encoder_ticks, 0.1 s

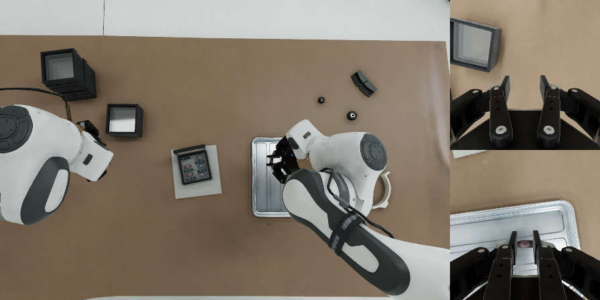R joints -6 11 27 -130 29 150 -85, 523 -152 54, 6 38 -92, 99 -14 0, 21. L joints -5 -3 -11 -125 1 126 63, 526 297 151, 3 1 -100, -97 -23 -3, 44. Camera 427 7 886, 15 -3 -99, 0 -100 3
1978,2176,2356,574,2376,3749,1086,21,1993,2015,1920,626,2055,3477,2770,44

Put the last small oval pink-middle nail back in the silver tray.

1947,2157,2370,547,2417,3715,974,0,1993,2015,1920,626,2055,3477,2770,44
